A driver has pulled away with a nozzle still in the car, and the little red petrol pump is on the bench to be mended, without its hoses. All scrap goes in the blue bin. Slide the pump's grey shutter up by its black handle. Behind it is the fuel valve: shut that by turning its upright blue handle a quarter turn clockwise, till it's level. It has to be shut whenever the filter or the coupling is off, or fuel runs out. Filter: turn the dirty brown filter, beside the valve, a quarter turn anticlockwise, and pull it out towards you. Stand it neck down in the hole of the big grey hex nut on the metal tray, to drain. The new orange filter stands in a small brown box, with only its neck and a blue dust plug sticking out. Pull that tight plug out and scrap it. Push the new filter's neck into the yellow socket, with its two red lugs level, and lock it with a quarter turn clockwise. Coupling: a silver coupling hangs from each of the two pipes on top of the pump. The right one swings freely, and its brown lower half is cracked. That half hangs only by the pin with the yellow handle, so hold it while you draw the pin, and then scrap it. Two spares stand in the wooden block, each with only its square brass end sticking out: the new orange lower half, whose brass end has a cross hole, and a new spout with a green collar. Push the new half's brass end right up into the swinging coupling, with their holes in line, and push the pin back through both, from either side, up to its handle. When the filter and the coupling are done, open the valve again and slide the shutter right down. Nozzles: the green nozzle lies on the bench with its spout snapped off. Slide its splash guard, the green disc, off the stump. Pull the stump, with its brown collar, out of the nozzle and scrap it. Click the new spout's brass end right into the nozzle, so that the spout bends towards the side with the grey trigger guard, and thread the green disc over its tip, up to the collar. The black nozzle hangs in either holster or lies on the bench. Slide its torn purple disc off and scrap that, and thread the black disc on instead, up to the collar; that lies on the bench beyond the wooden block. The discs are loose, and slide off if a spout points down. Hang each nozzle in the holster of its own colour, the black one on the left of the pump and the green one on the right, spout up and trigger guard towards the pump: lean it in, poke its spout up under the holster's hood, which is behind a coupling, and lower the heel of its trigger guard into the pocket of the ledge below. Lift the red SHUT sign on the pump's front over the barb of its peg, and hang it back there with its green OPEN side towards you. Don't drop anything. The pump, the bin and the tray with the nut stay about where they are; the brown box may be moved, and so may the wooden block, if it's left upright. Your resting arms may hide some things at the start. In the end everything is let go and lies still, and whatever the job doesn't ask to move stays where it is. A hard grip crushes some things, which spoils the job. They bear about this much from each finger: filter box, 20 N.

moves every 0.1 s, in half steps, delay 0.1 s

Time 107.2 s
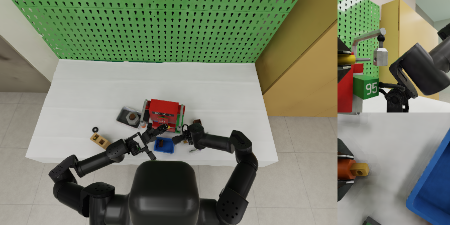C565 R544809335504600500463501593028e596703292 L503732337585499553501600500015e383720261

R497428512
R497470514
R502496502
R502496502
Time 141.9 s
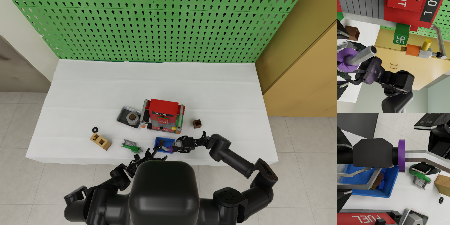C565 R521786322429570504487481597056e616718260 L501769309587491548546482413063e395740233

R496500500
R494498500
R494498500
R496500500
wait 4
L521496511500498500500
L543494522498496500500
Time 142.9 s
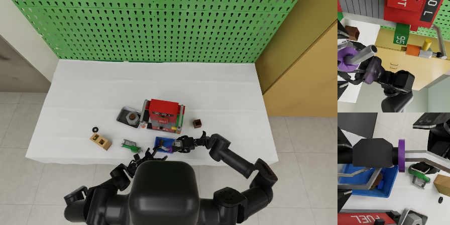C565 R520786321428570504487481597056e616718260 L502770310587492549547482414063e396741234

L541488520
L527488513
L514494507
L506496502
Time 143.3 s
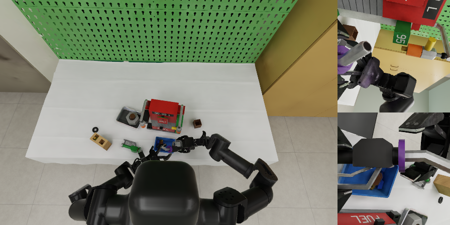C565 R520786321428570504487481597056e616718260 L508768313586491550548481414063e399743235

hold
hold
L502498500500500500460
L502498500500500500460
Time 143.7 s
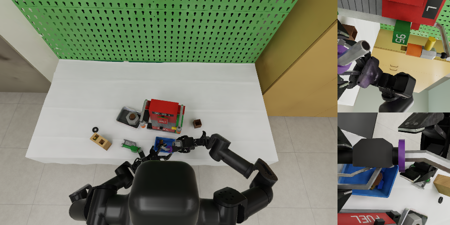C565 R520786321428570504487481597056e616718260 L508769313586492550548481414052e399743235

L502498500502500500460
L502498500502500500460
L500498500500500498460
L500498500500500498460
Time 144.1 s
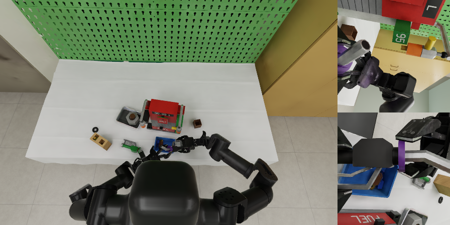C565 R520786322428570504487481597056e616718260 L508768313586491550548482414043e399743235

hold
hold
L494494498494506500490
L488488495488512501490
L484482495488514503490
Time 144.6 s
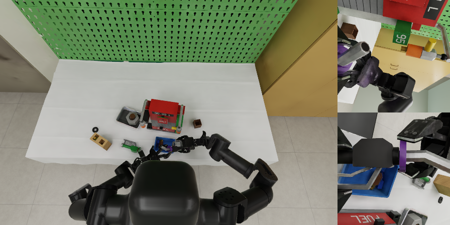C565 R520786321428570504487481597056e616718260 L507768312588493547545477413043e397742236

L484482495488516501490
L484480495488516501490
L482478497488514501490
L474470501494508502490
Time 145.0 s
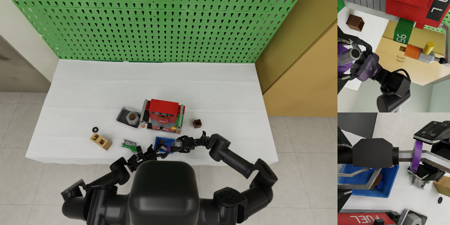C565 R520786321428570504487481597056e616718260 L504764311593498538535468412043e390736239

L468464506
L465462510
L465464510
L465464510
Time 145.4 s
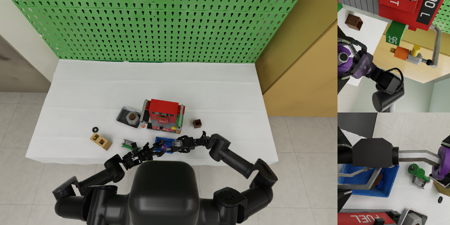C565 R520786322428570504487481597056e616718260 L498757313593499537535467412043e384729241

L465466510
L478480507
L490494501
hold
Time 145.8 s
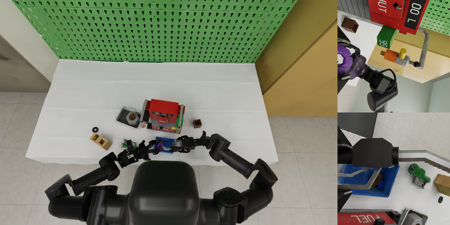C565 R520786322428570504487481597056e616718259 L494753314593499537535468412043e381724241

hold
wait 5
R526484499
R552468499
R550472503
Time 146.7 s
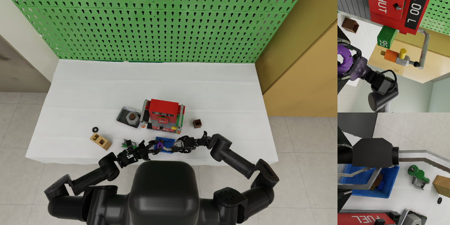C565 R525783321428570504487481597056e618716258 L493753314593499537535468412043e380723241

R548472503 L506518506493496512490
R554466499 L511536515487490521490
R548472505 L509526511491492518490
R522488503 L511528511489490519490
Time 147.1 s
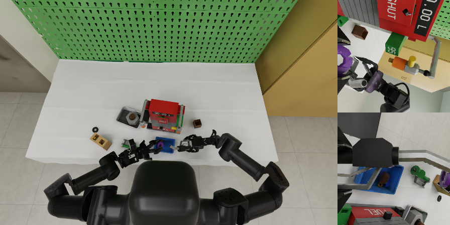C565 R535778321429570504487481597056e622710254 L494758316590511541543467416043e380723243

R504496500 L513544515485486527490
L517542515484488529490
L519540515483488527490
L521538519485486527490
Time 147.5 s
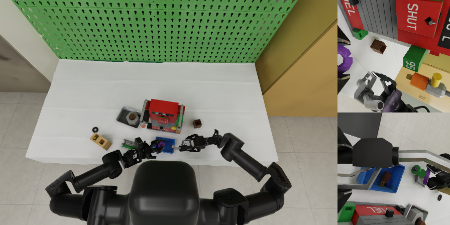C565 R535778321428570504487481597056e623709254 L496769319580536548559467426043e383726246

L521538519485486527490
L523536517485488527490
L523536519487488527490
L523538521484486529490
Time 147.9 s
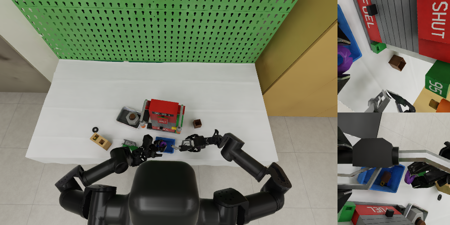C565 R535777321428570504487481597056e623709254 L499778322564558550573473437043e391733253

L523540521484486529490
L523542523485488527490
L523552521485488527490
L519552515491492518490
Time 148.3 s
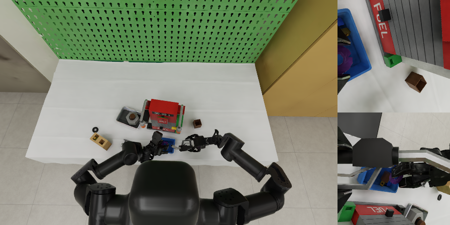C565 R535777321428570504487481597056e623708254 L501789326543577547584484449043e402741261

L516544507496498506490
L504542502
L504534500498498504490
L504520496
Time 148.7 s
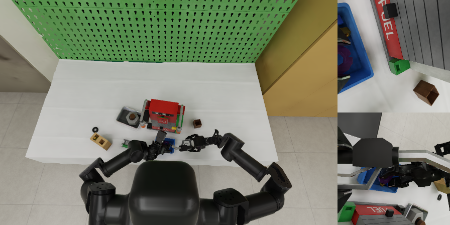C565 R535777321428570504487481597056e623708254 L502797328540579547586486451043e408743263

L504516496
L500520498
L502522496
L502518498
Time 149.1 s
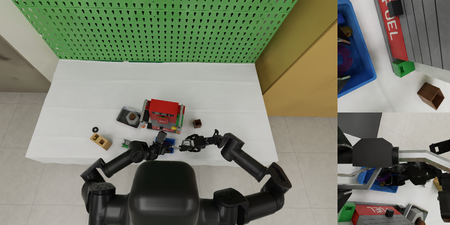C565 R535777321428570504487481597056e623708254 L503800328539579546586486451043e409744262

L502516498
L502518498
L504516496
L504510496
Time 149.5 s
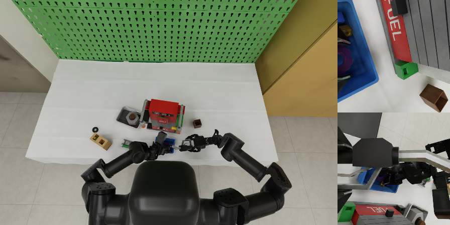C565 R535777321428570504487481597056e623708254 L503802328540579546586486451043e410745262

L502506496
L500504498500502500515
L500504498500502500515
L498504498500500502512
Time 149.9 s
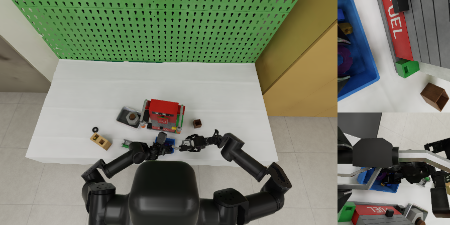C565 R535777321428570504487481597056e623708254 L503802327541579546585485450053e410745262

L496506500
L498504500
L498504500
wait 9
L496460498
L492418498
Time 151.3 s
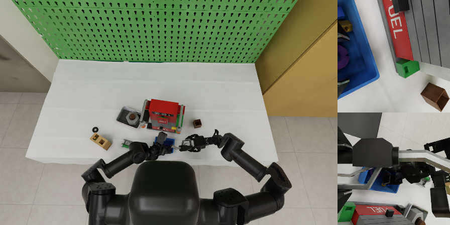C565 R535777321428570504487481597056e623708254 L502802326539581545586486451056e408744262

L474416503504496492500
L450444497507492488500
L449474485502492492500
L447484481502494492500
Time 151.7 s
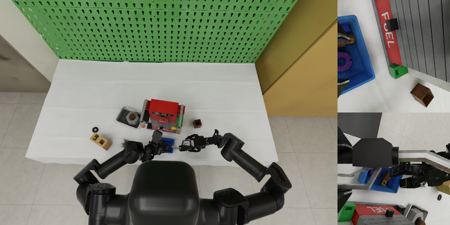C565 R535777321428570504487481597056e623708254 L495789325541577549587483454056e400740258

L439486481503492490500
L427490478502490492500
L451494481502494494500
L449494487500492496500
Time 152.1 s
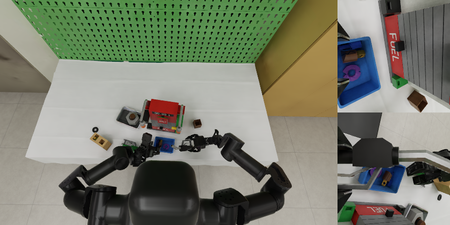C565 R535777321428570504487481597056e623708254 L483787322543574552588479458056e389732250

L438488491498490496500
L426488492496488498500
L450492493498492498500
L450494499496492502500
